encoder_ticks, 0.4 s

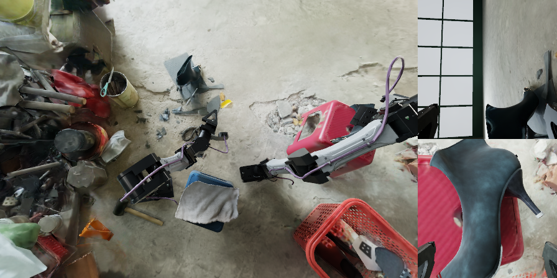R joints -66 90 121 -83 10 -32, 110 -609 428, 7 -62 -78, -64 -63 44, 89. L joints -63 98 32 59 -30 83, 273 -65 227, 84 -54 -11, -12 1 -99, 88. Camera 27 54 1000, 19 -10 -98, -15 -99 7
1291,3074,3426,1099,2165,1684,89,1336,3167,2415,2719,1711,2993,88

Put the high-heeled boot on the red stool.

1293,3082,3423,1093,2159,1683,90,1336,3167,2415,2719,1711,2993,89
